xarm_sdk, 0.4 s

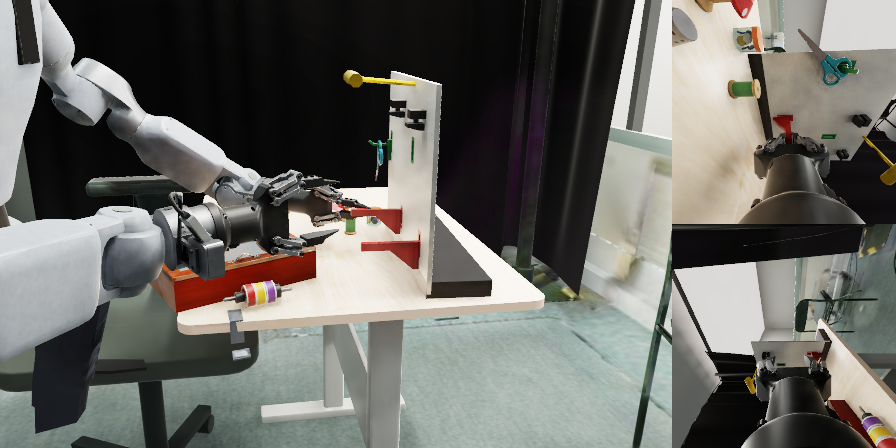R 468 47 185, 90 44 0, 0 0 -100, 69. L 580 360 83, 84 -55 -3, 3 0 100, 14. Camera 350 -734 406, 15 94 -30, 99 -15 0
right.set_servo_cartesian([467.7, 46.8, 184.7, -89.8, -0.1, -64.2])
right.set_gripper_position(658)
left.set_servo_cartesian([579.8, 360.1, 83.4, 91.5, 1.0, 56.7])
left.set_gripper_position(129)

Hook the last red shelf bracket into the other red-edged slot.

right.set_servo_cartesian([467.8, 46.8, 184.7, -89.8, -0.2, -64.2])
right.set_gripper_position(664)
left.set_servo_cartesian([580.7, 360.0, 75.4, 91.4, 1.0, 56.8])
left.set_gripper_position(0)
